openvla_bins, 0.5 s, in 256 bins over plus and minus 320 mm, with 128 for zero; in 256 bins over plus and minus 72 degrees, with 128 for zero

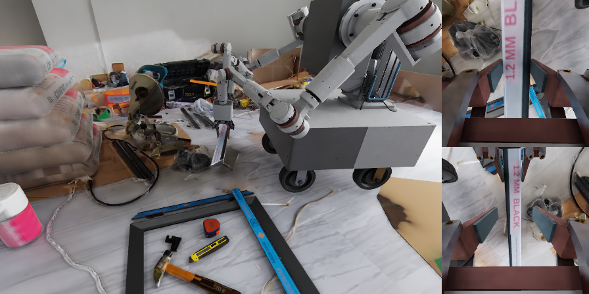R 19 -167 1119, -4 96 29, -99 -7 10, 58. L 13 -56 1080, 2 73 69, 99 6 -10, 43. Camera 733, 0 -87 -49

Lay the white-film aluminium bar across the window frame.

129 125 126 128 128 128 195 128 133 127 128 127 126 0
